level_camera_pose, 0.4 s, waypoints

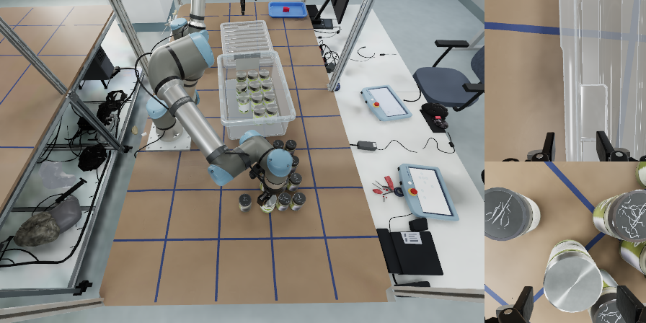R 105 858 316, 0 100 0, 70 0 71, 80. L -10 900 1934, 0 100 -1, 10 -1 -99, 44. Camera 997, -1 87 50, 100 2 0
R526715329500600500570500571080 L498725733500600499510499401044

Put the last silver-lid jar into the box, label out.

R526727329500600500570500571080 L497725733500600500510500401044
